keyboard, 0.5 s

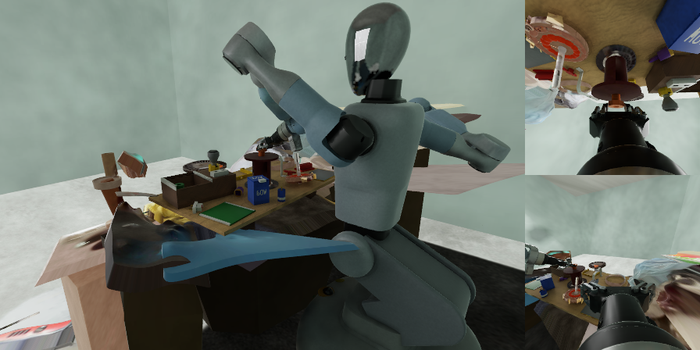R 425 176 1441, -90 26 34, 35 0 94, 104. L -5 265 1266, -49 49 72, -83 0 -56, 46. Camera 1052, 0 29 96, 100 1 0

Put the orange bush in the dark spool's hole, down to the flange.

L> f10 x46
